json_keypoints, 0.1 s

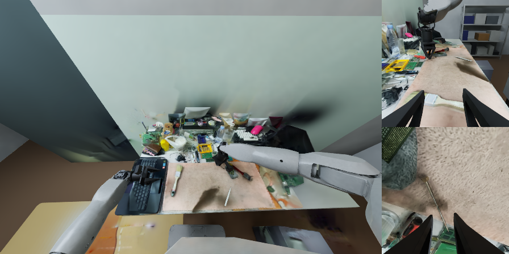R 517 -149 27, 0 1 -100, -49 87 1, 27. L 396 257 128, 6 -100 0, -100 -6 1, 50. Base. Camera 157 59 801, 69 0 -72, 0 -100 0
{"right": {"points": [517.2, -149.6, 147.0, 528.5, -169.1, 26.8, 505.5, -128.5, 27.1]}, "left": {"points": [388.5, 377.0, 127.7, 360.9, 255.1, 128.3, 430.4, 259.2, 127.9]}, "base": [0.0, 0.0, 0.000]}

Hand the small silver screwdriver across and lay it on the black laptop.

{"right": {"points": [515.7, -151.4, 142.4, 526.6, -171.2, 22.3, 503.6, -130.4, 22.6]}, "left": {"points": [388.4, 377.2, 127.4, 361.1, 255.3, 128.2, 429.9, 259.4, 127.8]}, "base": [-0.1, 0.0, 0.000]}
